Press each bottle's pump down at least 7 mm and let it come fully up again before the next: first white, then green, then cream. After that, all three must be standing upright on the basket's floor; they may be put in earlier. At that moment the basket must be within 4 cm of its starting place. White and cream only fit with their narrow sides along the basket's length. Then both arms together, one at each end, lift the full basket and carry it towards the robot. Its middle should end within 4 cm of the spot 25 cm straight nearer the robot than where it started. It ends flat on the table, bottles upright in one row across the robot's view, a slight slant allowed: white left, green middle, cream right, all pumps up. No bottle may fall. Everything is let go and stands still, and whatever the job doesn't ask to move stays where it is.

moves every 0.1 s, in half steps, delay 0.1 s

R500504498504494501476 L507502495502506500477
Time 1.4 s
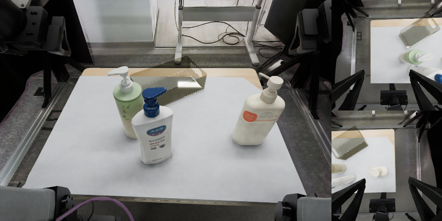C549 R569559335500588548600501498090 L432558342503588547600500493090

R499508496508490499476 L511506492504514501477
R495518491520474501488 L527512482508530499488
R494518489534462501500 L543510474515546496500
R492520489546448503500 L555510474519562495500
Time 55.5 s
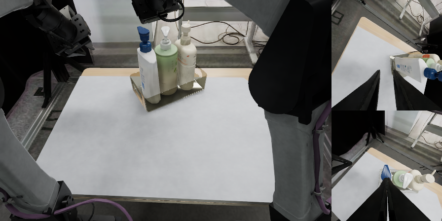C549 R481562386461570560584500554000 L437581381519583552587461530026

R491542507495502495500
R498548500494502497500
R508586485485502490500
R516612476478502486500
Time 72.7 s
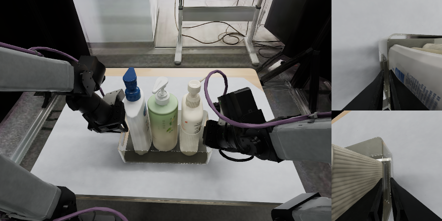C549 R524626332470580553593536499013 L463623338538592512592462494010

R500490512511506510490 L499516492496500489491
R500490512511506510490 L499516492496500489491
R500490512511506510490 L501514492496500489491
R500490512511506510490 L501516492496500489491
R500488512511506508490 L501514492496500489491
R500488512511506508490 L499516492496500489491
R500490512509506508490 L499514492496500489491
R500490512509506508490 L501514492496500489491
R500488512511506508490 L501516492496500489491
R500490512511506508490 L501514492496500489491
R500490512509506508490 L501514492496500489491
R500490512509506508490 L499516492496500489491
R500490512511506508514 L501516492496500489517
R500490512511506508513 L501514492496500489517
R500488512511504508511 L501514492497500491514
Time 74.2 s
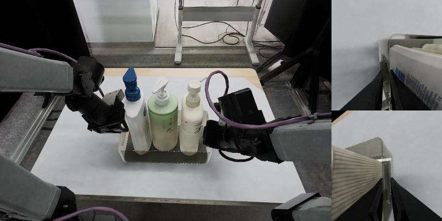C549 R523626332469578554592539497020 L463624337540591512592460495019

R509494508509498495500 L501498494
R509494506509496493500 L500492498
R508496503508494491500 L498492498
R509488491506496491500 L497480495
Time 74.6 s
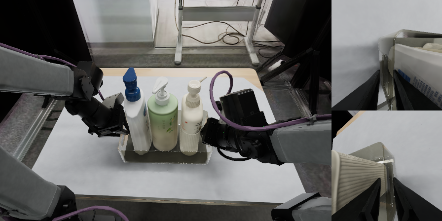C549 R523625334467576557590543495026 L463626337543590511590457496026

R511482482503496492500 L493468495
R514474466499498494500 L489448494
R518478452495498493500 L486434496
R520484440489498490500 L480422497
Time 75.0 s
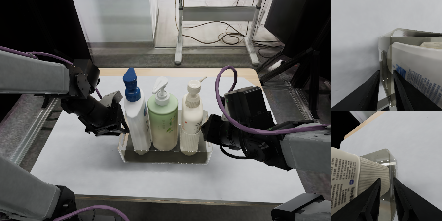C549 R523618334465571562590544499026 L462622336543589512590457495026

R523492435485498490500 L473418490
R529494430482500487500 L462424482494502501500
R538488429482502487500 L457430475491502503500
R546480430482502487500 L466446474491504503500
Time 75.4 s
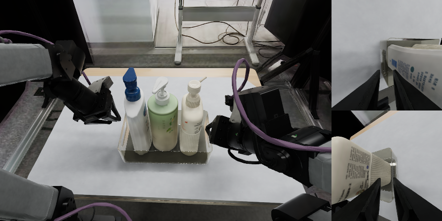C549 R525612327464569563589545501026 L457610338543589515590457495026

R549472435483502489500 L476458474492504501500
R543480444483500489500 L489474478494504501500
R537494449482498489500 L496482485494504499500
R521510459482496489500 L499486492
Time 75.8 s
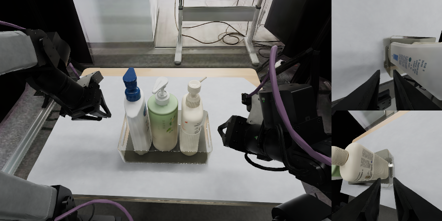C549 R531604321466568565590545500026 L453605336543590513590458495026

R513514470483496491500 L500486498
R507510479487496494500 L500488500
R505504485491496494500 L500488500
R504500488493498495500 L500490500
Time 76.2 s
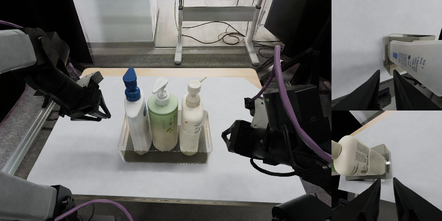C549 R532605318467572560590543498026 L453604335543590511590457495026

R504498490495498495500 L500494498
R503500492 L500500498
R503504494
R503504496
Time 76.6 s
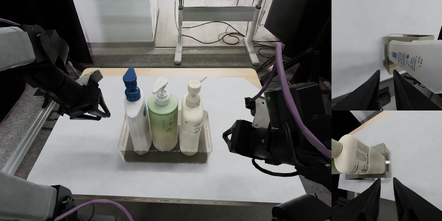C549 R533605317467574559591541498026 L453603335543590511590457495026

hold
hold
hold
hold
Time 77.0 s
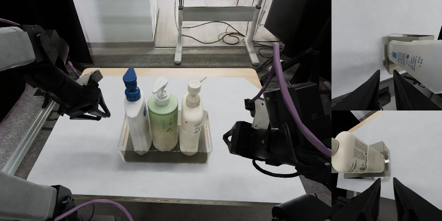C549 R533605316468575558591541498026 L453603335543590511590457495026

hold
hold
hold
hold
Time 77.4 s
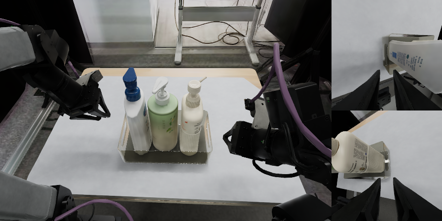C549 R533605316468575558591541498026 L453603335543590511590457495026

hold
hold
hold
hold
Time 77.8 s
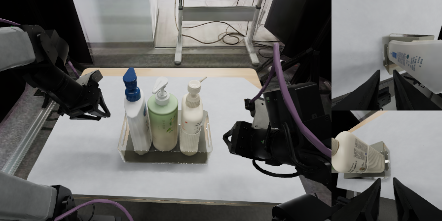C549 R533605316468575558591541498026 L453603335543590511590457495026

hold
hold
hold
